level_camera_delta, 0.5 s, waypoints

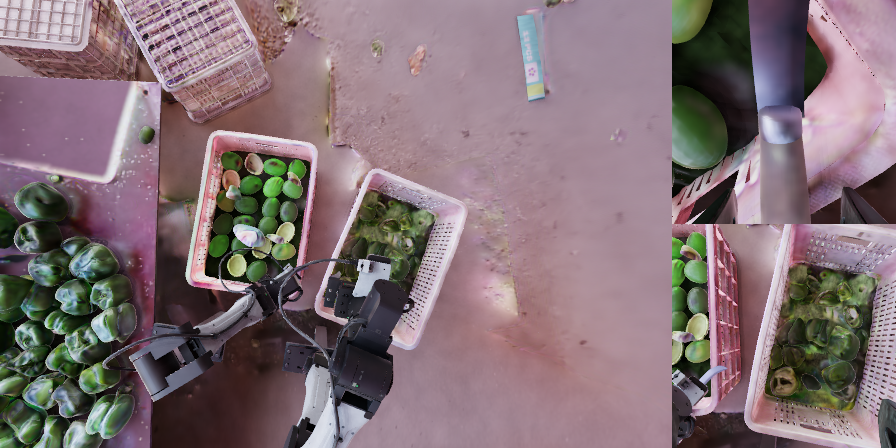R 82 695 -68, 7 89 45, 99 0 -17, 98. L -158 1062 -132, -3 100 -1, 67 1 -74, 50. Camera 1360, 4 100 8, 100 -4 0

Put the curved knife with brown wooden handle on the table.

L501501503501500499499
